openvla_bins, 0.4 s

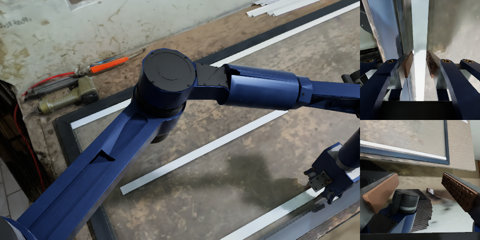R 771 71 434, 0 -2 100, 84 -55 -1, 75. L 341 181 736, 4 54 84, -46 -74 50, 26. Camera 754, -4 -54 -84

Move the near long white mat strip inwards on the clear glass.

128 128 128 128 128 128 254 127 127 129 128 128 128 66
